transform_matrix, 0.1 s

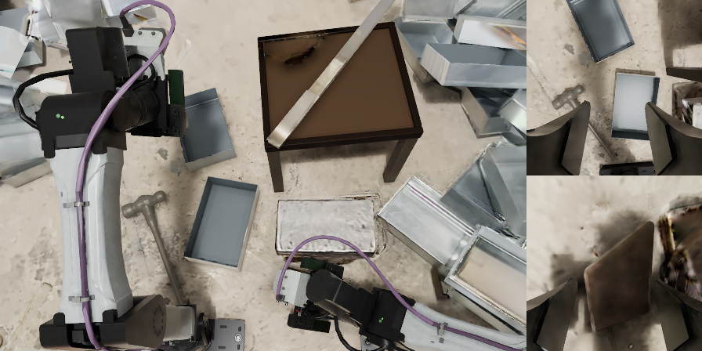R 97 -17 26, 28 62 -74, 96 -23 17, 81. L 343 231 338, 65 -7 -76, -10 -100 0, 58. Camera -9 -3 884, 40 10 -91, 4 -99 -10
right matrix: 0.062 0.959 0.277 0.097 0.754 -0.227 0.616 -0.017 0.654 0.171 -0.737 0.026; gripper: 0.081
left matrix: 0.752 -0.100 0.652 0.343 -0.073 -0.995 -0.068 0.231 0.655 0.003 -0.755 0.338; gripper: 0.058

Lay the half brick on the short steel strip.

right matrix: 0.096 0.966 0.240 0.095 0.752 -0.228 0.619 -0.015 0.653 0.121 -0.748 0.024
